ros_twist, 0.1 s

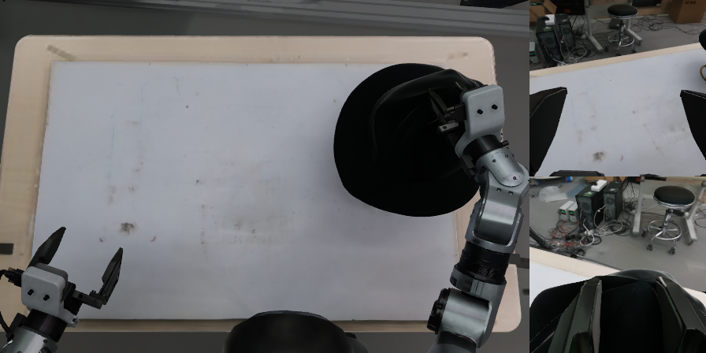R 452 -213 289, 88 34 -32, 36 -93 -1, 31. L 202 278 287, 92 -29 -26, -30 -95 1, 81. Camera 105 33 1074, 25 1 -97, 5 -100 0

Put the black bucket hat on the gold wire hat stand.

right_twist: {linear: {x: 0.000, y: 0.000, z: 0.000}, angular: {x: 0.00, y: 0.00, z: 0.00}}
right_gripper: {position: 0.032}
left_twist: {linear: {x: 0.000, y: 0.000, z: 0.000}, angular: {x: 0.00, y: 0.00, z: 0.00}}
left_gripper: {position: 0.082}
